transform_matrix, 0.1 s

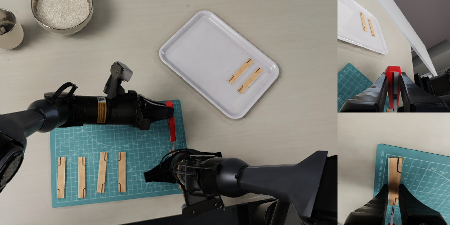R 150 -136 17, 23 1 -97, -10 99 -2, 14. L 261 -119 83, -8 -97 -22, -63 -13 77, 17. Camera -2 -1 850, 31 -15 -94, -16 -98 10
right matrix: -0.968 -0.104 0.229 0.150 -0.105 0.994 0.009 -0.136 -0.229 -0.015 -0.973 0.017; gripper: 0.014
left matrix: 0.774 -0.628 -0.076 0.261 -0.197 -0.125 -0.972 -0.119 0.602 0.768 -0.220 0.083; gripper: 0.017

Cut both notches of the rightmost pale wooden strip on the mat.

right gripper: 0.000
left matrix: 0.769 -0.635 -0.073 0.268 -0.204 -0.135 -0.970 -0.117 0.606 0.761 -0.233 0.081; gripper: 0.000
